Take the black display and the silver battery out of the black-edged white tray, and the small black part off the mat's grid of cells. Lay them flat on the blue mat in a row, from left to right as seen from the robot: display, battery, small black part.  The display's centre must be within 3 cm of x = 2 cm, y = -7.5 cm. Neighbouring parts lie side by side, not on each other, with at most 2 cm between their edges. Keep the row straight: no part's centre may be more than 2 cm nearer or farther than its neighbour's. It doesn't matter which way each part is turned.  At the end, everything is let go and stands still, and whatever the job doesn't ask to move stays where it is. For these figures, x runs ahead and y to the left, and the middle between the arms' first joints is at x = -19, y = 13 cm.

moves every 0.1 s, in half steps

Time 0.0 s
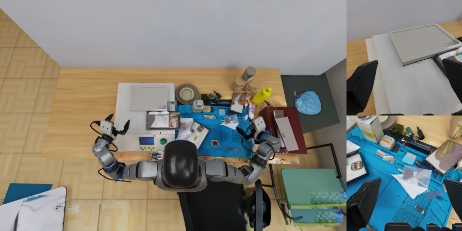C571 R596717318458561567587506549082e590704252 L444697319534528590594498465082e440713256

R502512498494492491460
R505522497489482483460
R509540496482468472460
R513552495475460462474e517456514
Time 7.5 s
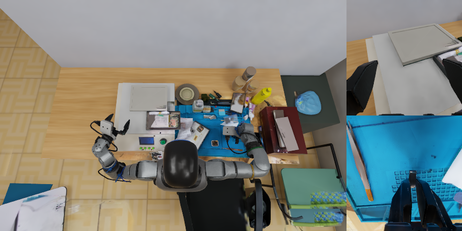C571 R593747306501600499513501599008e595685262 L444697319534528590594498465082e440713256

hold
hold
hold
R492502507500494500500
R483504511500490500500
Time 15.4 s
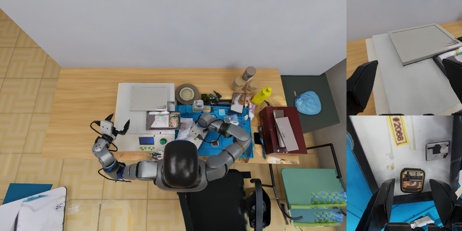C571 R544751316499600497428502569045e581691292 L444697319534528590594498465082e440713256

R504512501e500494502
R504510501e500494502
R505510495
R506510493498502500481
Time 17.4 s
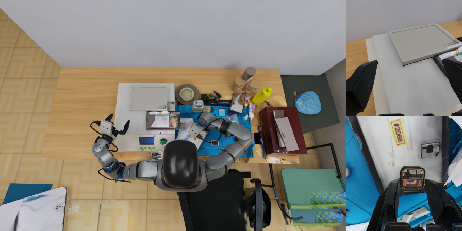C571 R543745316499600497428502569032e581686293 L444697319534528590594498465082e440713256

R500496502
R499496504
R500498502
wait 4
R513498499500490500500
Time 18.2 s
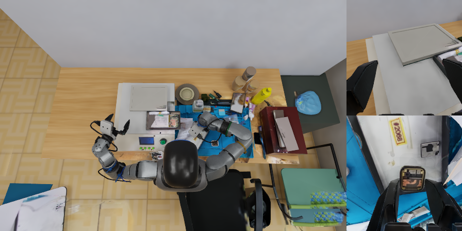C571 R543745316499600497428501569032e581686293 L444697319534528590594498465082e440713256

R526498493500482500500
R544500487500470498500
R553504481500462498500
R562506478500456498500
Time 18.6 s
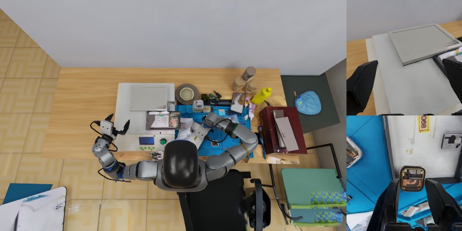C571 R551744315500600499418500557032e586682288 L444697319534528590594498465082e440713256

R563506475500454500500
R563506475498454500500
R563506475498456498500
R543508481497470497500
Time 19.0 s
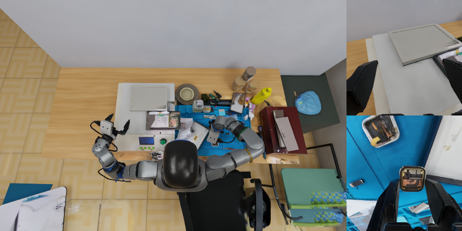C571 R562744312500600501406500535032e589679282 L444697319534528590594498465082e440713256

R534518483497476497500
R530528484496480499500
R528524485498486498500
R519524490498494498500
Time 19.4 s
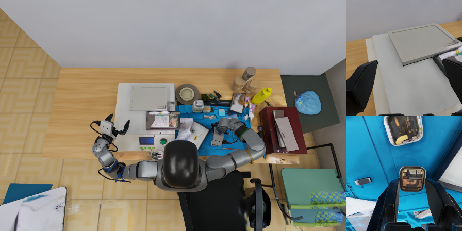C571 R566747310500600501403500524032e590679280 L444697319534528590594498465082e440713256

R510528492
R506524493
R508520493
R506518493
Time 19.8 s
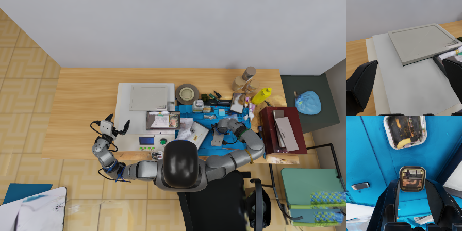C571 R566749310499600501403499523032e590680281 L444697319534528590594498465082e440713256

R506520493
R506518493
R508516493
R506514493
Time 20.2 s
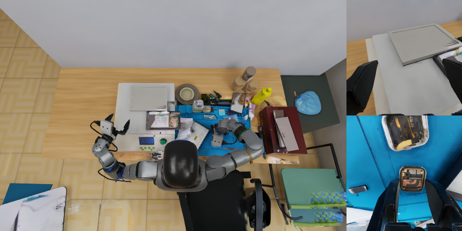C571 R566751310499600501403499523032e590681281 L444697319534528590594498465082e440713256

R506510493496502499515
R506508491496502499515
R506508491497502497510
R506508491
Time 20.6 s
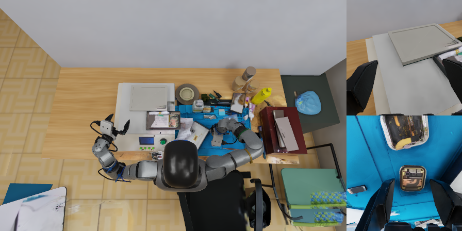C571 R566752310499600501403499523046e589681281 L444697319534528590594498465082e440713256

R506508491
R504506491
R501500494
R498492498
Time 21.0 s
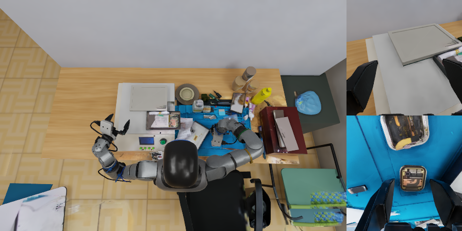C571 R566751310500600501403500524046e589681281 L444697319534528590594498465082e440713256

R498492498
R496494499
hold
hold
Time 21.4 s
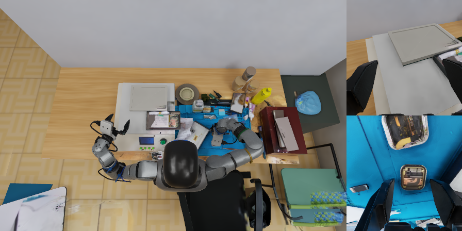C571 R566751310501600500403501524046e589681281 L444697319534528590594498465082e440713256

hold
R498490502
R497482503
R497476503
R496472501
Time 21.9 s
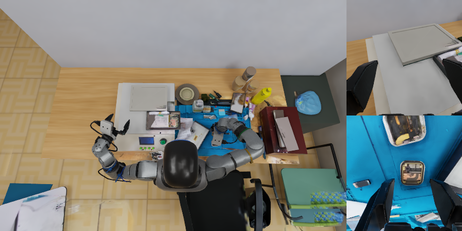C571 R566748310501600500403501525046e589680281 L444697319534528590594498465082e440713256

R492476500500494502486
R490480500500492502486
R481490502500482502493
R473494502500474502500
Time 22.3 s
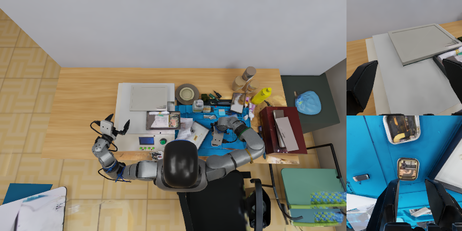C571 R563745310500600500402500518033e589679282 L444697319534528590594498465082e440713256

R465498503500464502500
R464498505500460500500
R460500504500458500500
R462500504500458500500
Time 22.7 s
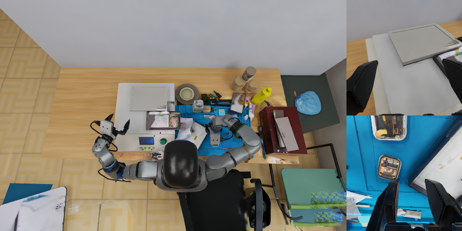C571 R556745310498600499400498494033e586681286 L444697319534528590594498465082e440713256

R462500504500458500500
R462498506500456500500
R462498506502456498500
R462498506502458498500
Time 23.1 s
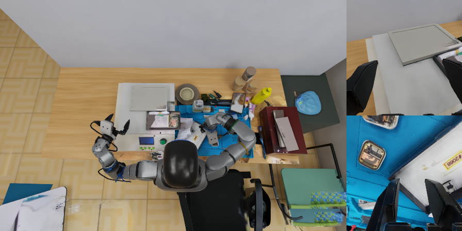C571 R550745311499600498405499468033e582682292 L444697319534528590594498465082e440713256

R462500506502458500500
R462498506500458502500
R462498506500458500500
R462498506500458500500e466520525
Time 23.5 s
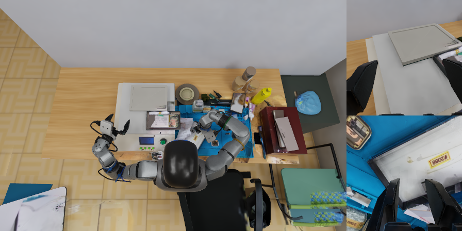C571 R543745311499600497416497445033e577684297 L444697319534528590594498465082e440713256

R462498506502458500500e466520523
R466498507502462500500
R478496508502472500500
R482502506502480500500
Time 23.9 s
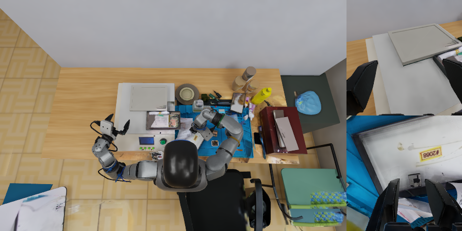C571 R538745311499600497429497429033e572687300 L444697319534528590594498465082e440713256

R487508505502484500500
R485510505502484500500
R491506504502490500500
R493508505e492492507
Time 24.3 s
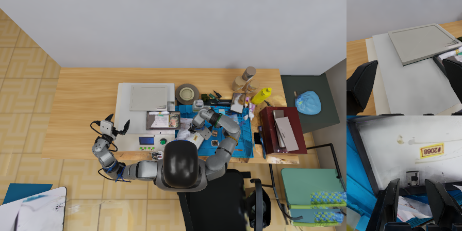C571 R536747312499600497435497424033e570689301 L444697319534528590594498465082e440713256

R495512503e493492505
R497516503
R498512502
R496506501
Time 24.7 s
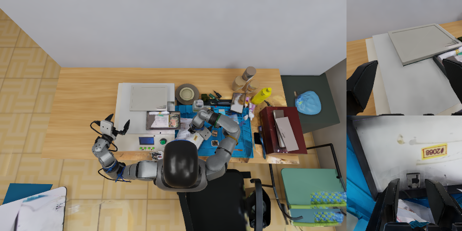C571 R536748312499600498435497424033e569688302 L444697319534528590594498465082e440713256

R498504502
hold
hold
hold
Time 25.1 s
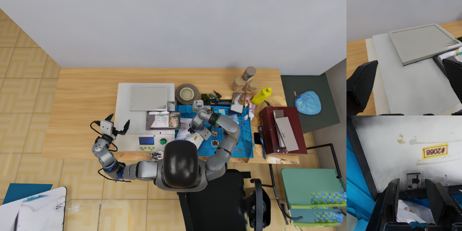C571 R536749312499600498435497424033e569688302 L444697319534528590594498465082e440713256

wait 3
R498500498
R499502496
R499504494
R499506494
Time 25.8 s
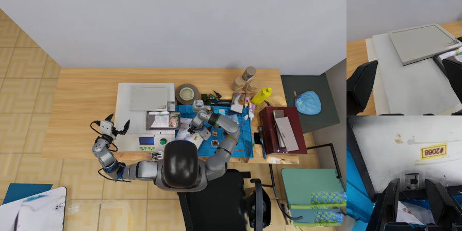C571 R535749312498600497436497424033e569689302 L444697319534528590594498465082e440713256

R501508496
R500508498
R500508502e497494503
R500508502e495492503
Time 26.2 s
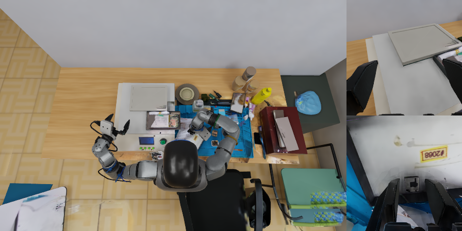C571 R535750311499600497436497423033e569689302 L444697319534528590594498465082e440713256

R500508500
R502510498
R502508498498502500479
R500508498500502498479
